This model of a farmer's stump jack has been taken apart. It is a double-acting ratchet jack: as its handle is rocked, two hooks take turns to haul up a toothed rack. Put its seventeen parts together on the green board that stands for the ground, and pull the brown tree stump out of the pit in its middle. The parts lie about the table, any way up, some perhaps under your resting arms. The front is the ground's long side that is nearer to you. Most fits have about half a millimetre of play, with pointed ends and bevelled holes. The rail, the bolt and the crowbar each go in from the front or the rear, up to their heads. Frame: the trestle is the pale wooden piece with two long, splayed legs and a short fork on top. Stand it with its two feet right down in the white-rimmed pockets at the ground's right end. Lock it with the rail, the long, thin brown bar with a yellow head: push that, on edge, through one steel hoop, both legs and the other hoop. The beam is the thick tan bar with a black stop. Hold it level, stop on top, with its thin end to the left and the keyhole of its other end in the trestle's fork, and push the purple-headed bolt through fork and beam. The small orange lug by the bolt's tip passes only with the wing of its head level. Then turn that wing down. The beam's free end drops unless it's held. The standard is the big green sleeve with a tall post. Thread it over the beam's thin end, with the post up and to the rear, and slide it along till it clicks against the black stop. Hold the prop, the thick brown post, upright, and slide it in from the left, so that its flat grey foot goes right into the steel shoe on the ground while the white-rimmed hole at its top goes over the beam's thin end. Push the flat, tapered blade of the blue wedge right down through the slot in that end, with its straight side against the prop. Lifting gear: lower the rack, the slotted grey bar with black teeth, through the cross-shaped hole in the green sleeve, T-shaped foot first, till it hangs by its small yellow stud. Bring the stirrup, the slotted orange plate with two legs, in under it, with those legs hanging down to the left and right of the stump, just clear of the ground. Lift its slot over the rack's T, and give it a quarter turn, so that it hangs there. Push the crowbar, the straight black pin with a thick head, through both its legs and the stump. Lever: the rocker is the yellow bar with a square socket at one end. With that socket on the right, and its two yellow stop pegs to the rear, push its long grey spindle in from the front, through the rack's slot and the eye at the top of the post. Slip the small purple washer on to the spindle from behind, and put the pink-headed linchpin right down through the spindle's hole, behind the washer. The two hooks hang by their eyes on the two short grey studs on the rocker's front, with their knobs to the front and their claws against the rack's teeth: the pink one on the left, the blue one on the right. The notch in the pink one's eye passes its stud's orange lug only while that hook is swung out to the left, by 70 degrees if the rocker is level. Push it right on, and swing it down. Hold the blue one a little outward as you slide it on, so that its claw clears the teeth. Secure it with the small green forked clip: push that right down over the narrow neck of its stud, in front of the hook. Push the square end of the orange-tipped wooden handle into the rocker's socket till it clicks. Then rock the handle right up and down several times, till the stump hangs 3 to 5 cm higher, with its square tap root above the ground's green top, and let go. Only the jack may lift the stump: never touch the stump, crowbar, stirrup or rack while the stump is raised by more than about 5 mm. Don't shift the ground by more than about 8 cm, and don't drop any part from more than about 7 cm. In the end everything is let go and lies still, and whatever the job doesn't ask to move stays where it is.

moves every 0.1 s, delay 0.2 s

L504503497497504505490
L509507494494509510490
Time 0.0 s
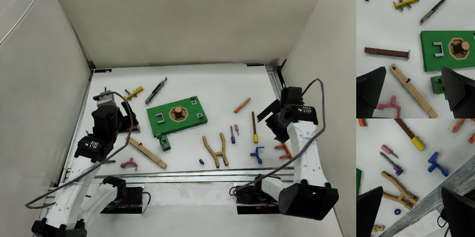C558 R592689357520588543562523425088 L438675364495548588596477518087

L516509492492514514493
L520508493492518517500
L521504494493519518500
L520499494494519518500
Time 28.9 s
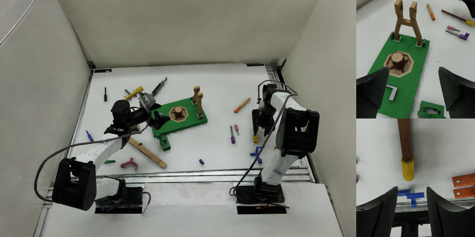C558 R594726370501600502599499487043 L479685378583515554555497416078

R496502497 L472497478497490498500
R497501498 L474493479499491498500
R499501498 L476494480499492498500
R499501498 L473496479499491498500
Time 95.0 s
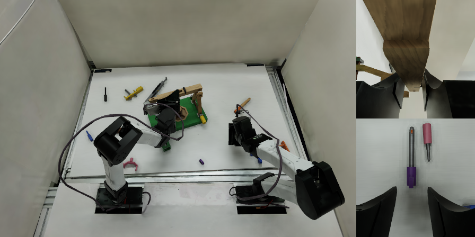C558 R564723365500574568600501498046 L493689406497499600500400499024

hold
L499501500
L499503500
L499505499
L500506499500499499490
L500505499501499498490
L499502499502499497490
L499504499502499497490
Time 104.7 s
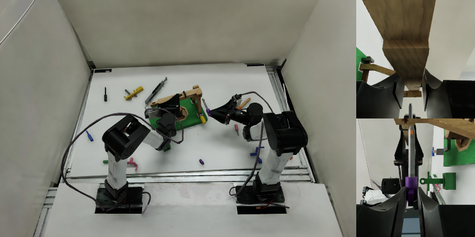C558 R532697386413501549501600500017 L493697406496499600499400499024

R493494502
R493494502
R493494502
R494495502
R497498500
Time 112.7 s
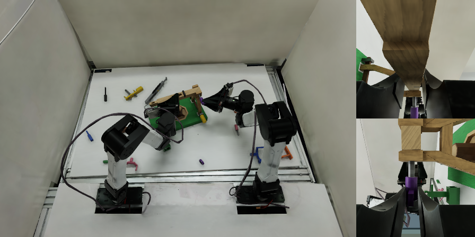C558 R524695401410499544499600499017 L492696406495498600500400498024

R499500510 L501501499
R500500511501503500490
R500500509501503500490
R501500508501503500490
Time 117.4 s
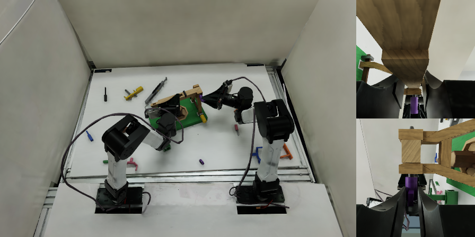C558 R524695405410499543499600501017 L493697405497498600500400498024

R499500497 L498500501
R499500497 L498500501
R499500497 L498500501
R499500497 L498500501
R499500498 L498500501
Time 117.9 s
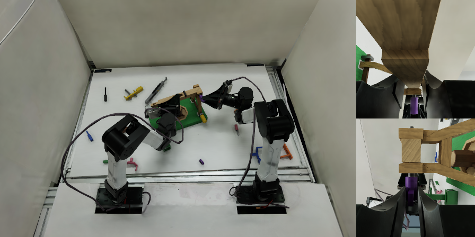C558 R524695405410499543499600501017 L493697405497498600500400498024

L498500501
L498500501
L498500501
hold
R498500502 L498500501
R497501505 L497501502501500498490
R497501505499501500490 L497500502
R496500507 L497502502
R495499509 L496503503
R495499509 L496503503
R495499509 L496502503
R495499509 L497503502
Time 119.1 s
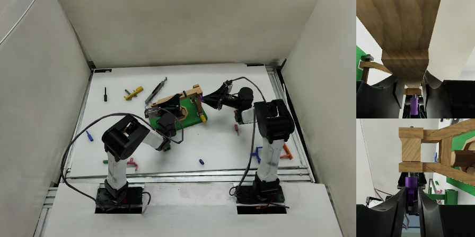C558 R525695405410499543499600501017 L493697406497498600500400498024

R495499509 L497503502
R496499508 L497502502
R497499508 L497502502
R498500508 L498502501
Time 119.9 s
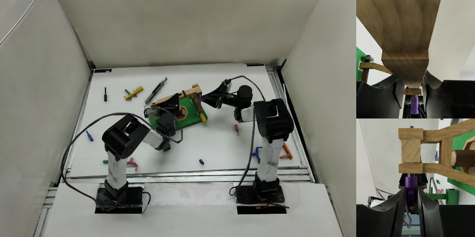C558 R524695406409499541499600499017 L492697406497498600498400498024

R501500504501503500490
R501500504
R502500503
hold
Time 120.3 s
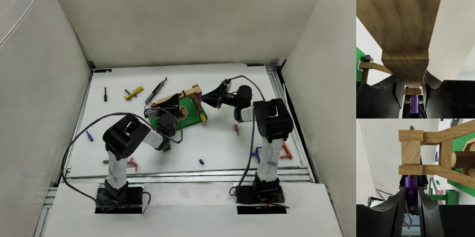C558 R523695407410499543499600500017 L492697406497498600498400498024

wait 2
R500500499500500500534
R499500498500499500534
R499500497501499500531
R497500489500493500500
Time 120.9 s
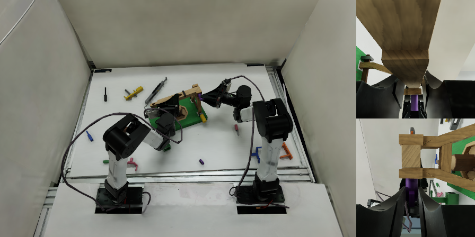C558 R524695409412499547499600501047 L492697406497498600498400497024

R502501479501491499500
R508503471501491499500
R518505463503494496500
R524506456505497495500
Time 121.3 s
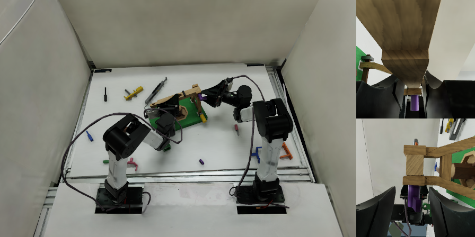C558 R525694410414497550499600504050 L492697406497498600498400497024

R515496459512498492500
R504485466519499490500
R496484473522500487500
R494489475521501486500
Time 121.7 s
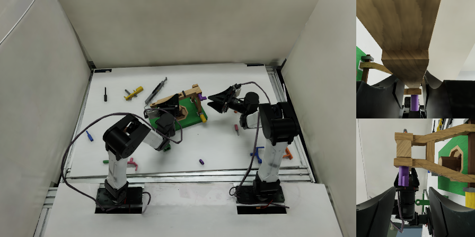C558 R534697404418500558506599509050 L492697406497498600498400497024

R493494476520502485500
R492499477518503484500
R492501478516503483500
R492501479515504482500
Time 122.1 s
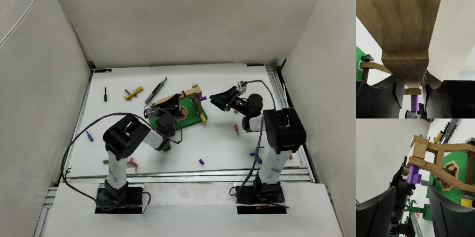C558 R536692403425496566521593530050 L492697406497498600498400497024

R492501480515504481500
R492503481514504481500
R491505482513504480500
R491507483512505480500
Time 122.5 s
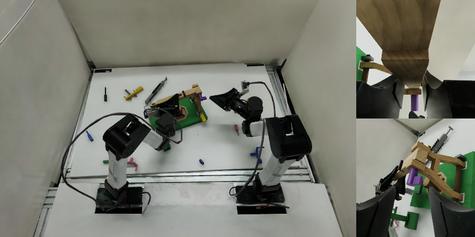C558 R537688401434495575541581542050 L492697406497498600498400498024

R490507483511505479500
R490506484511505478500
R490506485510505477500
R490507485510505477500
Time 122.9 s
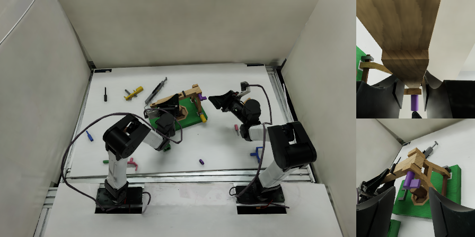C558 R536686401443494582560565546050 L492697406497498600498400498024

R490509485509505477500
R489510486508506476500
R489509487507506476500
R488507487507506475500
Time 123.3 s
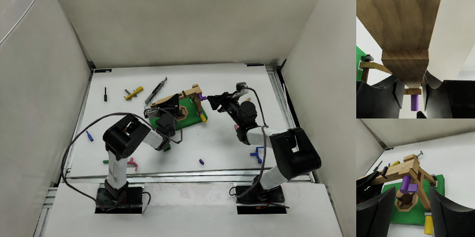C558 R535684400453494588578544545050 L492697406497498600498400498024

R489505488507505475500
R489503489507505475500
R485497489507503477500
R480491488508502480500
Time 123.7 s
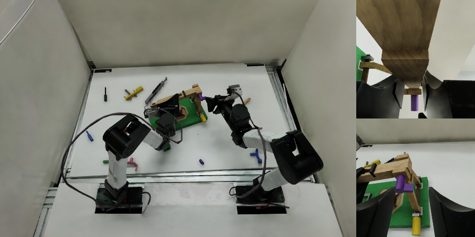C558 R534685399463496593591522537050 L492697406497498600498400498024

R479491491506498485500
R481495494504496490500
R484502497501494493500
R482507497499493495500
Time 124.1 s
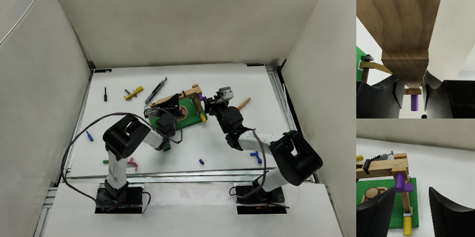C558 R531683398470495595595504530050 L492697406497498600498400498024

R478510497498491496500
R477509495498490497500
R478506494499489499500
R479503492499489500500
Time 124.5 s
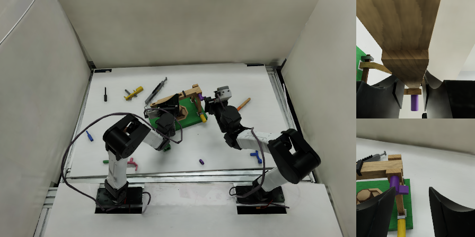C558 R532684400473496596596499527050 L492697406497498600498400498024

R479502492499489500500
R479502492499489500500
R478502492499488500500
R479502492499489500500
R483501494499490500500
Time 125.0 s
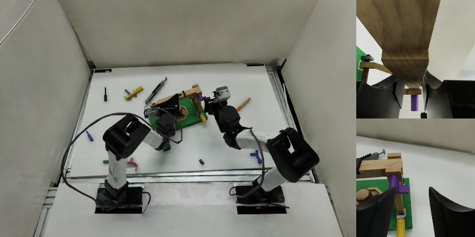C558 R531685400473497596596498527050 L492697406497498600498400498024

R487501495499492500500
R491502497499494500500
R495502498499496500500
R497502499
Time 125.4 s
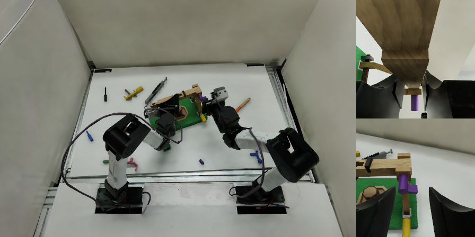C558 R527684398466496594594499534050 L492697406497498600498400498024

R500502499
R501502500
R502501500
R502500501
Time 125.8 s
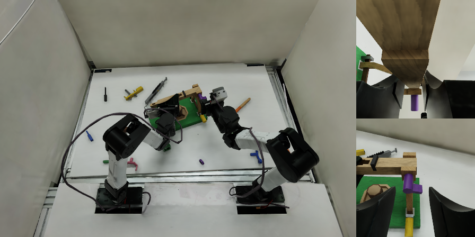C558 R526685398464497593593498536050 L492697406497498600498400498024

R502500501
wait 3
R501497500501500501527
R500493500502500502527
R500499505502500502519
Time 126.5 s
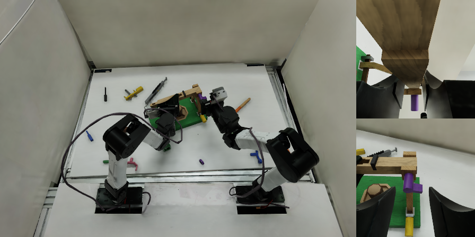C558 R526685398464497593593499536057 L492697406497498600498400498024

R500504509502501502500
R500505510502501502500
R499505510
R499499510503501502500
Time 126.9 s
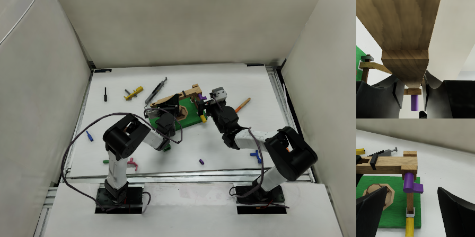C558 R525688399464499593593499536076 L492697406497498600498400498024

R499495511504501503500
R500496511503501502500
R501496509503501502500
R501497508503501502500
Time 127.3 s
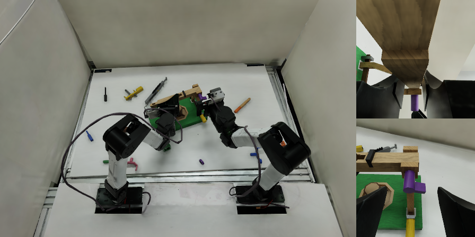C558 R524690401464499593593499536076 L492697406497498600498400498024

R501498508503500502500
R501499508
R502497506
R501494504503500501500
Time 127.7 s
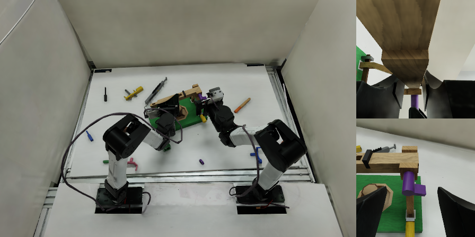C558 R524692403464499593593499536076 L492697406497498600498400498024

R501492503503500502500
R501492503503500502500
R501492503503500501500
R501493502503500501500
R501494502
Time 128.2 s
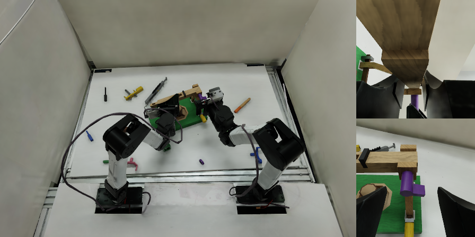C558 R524692403464499593593499536076 L492697406497498600498400498024

R501496502
R501498501
hold
hold
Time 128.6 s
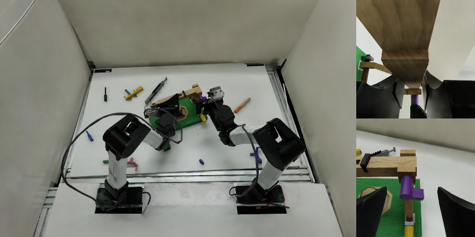C558 R525690404465496593594500535076 L492697406497498600498400498024

hold
hold
R499501500498500505460
R499501499496499509460
R499501499494499514460
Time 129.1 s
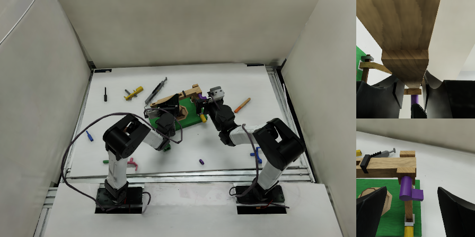C558 R524690404464496593593500536066 L492697406497498600498400498024

R498501499493499517462
R499502499493499518466
R502503499492500518466
R501503499494499514466
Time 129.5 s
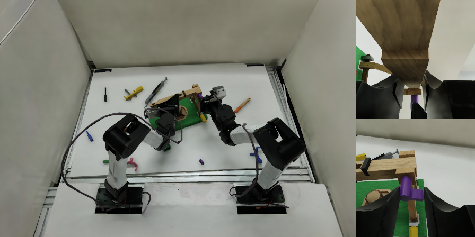C558 R525691404465496594593512535035 L492697406497498600498400498024

R501503498496500509490
R501502498497500506490
R501502498498500504490
R501502498498500503490
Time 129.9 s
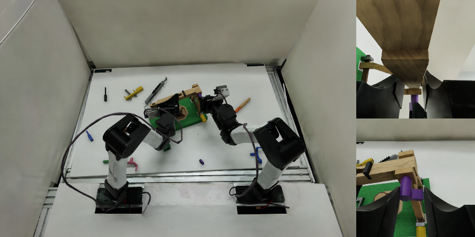C558 R525691405465497594591522535035 L492697406497498600498400498024

R501502498499500503490
R501502498
R501502498
R501502498
R501502498
R501502498
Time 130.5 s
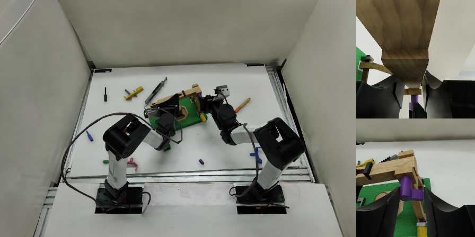C558 R525691405465497594591523535035 L492697406497498600498400498024

R501502498
R501502498
R501502498
R500501499
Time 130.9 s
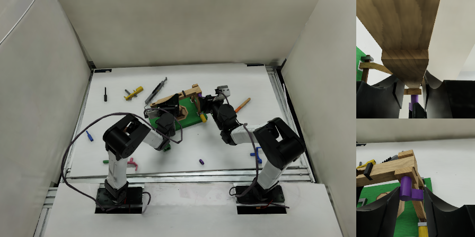C558 R525691405465496594590526534035 L492697406497498600498400498024

hold
R499500499498500503490
R499500499497499508490
R498499499496499512490
R497498499496499514490
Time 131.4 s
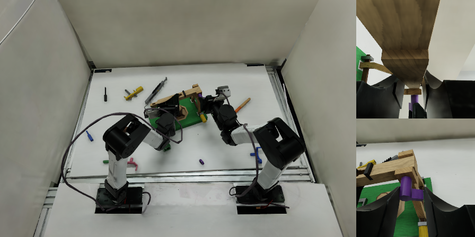C558 R526691404466496594590528534035 L492697406497498600498400498024

R497498500494499519490
R497499500493499523490
R498499500492498526490
R498499500491498528490
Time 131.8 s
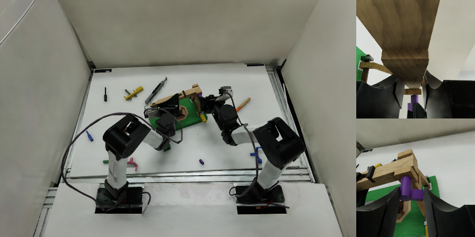C558 R526692405467496594585543532035 L492697406497498600498400498024

R498498500491498528490
R497498500490499529490
R497498500491499529490
R498498500491499529490
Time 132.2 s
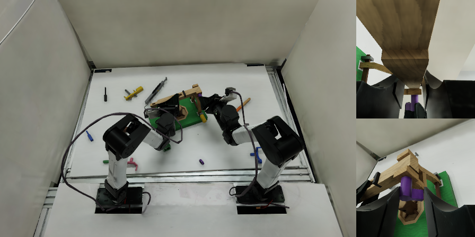C558 R527693405467497594571565527035 L492697406497498600498400498024

R498498500491499529490
R498498500491498529490
R498497500490499529490
R498497500491499529490
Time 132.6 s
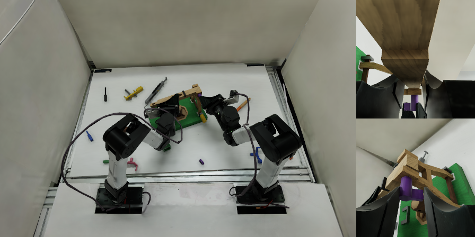C558 R527694405468497595551584520035 L492697406497498600498400498024

R498497500490499529490
R498497500491499529490
R498498500491499528490
R498499500492499526490
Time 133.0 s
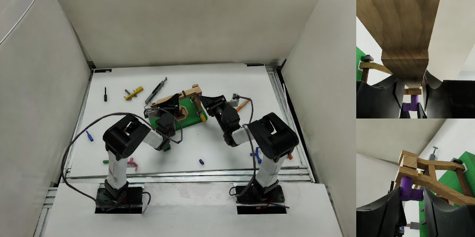C558 R527696405469499595527596511035 L492697406497498600498400498024

R498500500493499521490
R497501499494499517490
R498500499496499511490
R498500500497500506490
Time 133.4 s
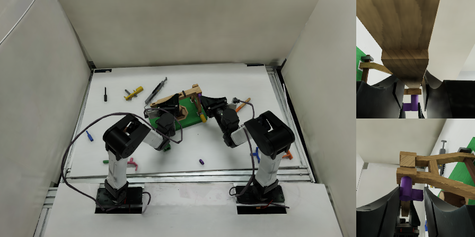C558 R526697405469499595506600503035 L492697406497498600498400498024

R499500500499500503490
hold
hold
hold
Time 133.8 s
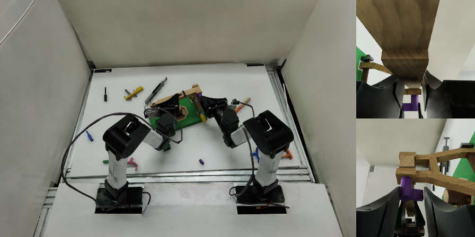C558 R526697405469499595501600501035 L492697406497498600498400498024

hold
R500500500500500500523
R501500500500500500523
R501499500500500500522
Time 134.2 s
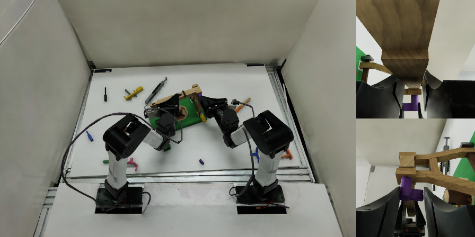C558 R526697405469499595500600501035 L492697406497498600498400498024

R500499500
R504501494
R508501489
R517501486500503499500
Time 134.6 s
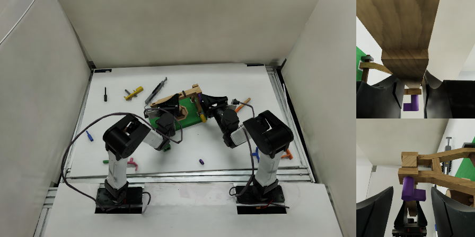C558 R526696405469498595499600502057 L492697406497498600498400498024

R524494486502506500500
R526488484503513501500
R526489482502519500500
R513489484502524500500
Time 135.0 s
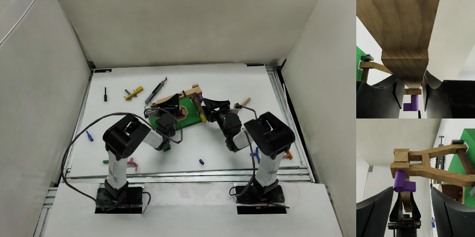C558 R531700400471502596501600499057 L492697406498498600498400498024

R498490485502526499500
R485492494502527499500
R483495503500529498500
R481495515500527498500
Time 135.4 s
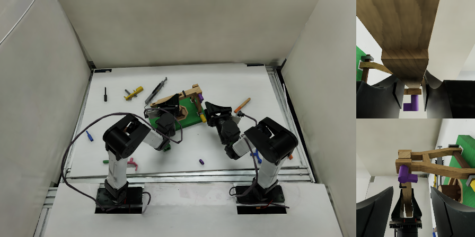C558 R529699393487500599501600500057 L492697406497498600498400498024

R482501519498523497500
R485507516497518495500
R488509513496514494500
R490509509496510494500
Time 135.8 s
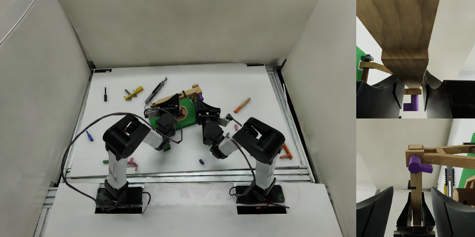C558 R520694397506496600497600504057 L492697406497498600498400498024

R492507509496508494500
R494507510496506494500
R494507510497505494500
R494508510497504494500
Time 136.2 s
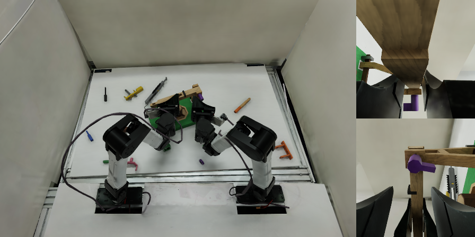C558 R518694399514496599496600505057 L492697406497498600498400498024

R494508509496503494500
R495506510497503495500
R495505510497503495500
R497507509497503495500
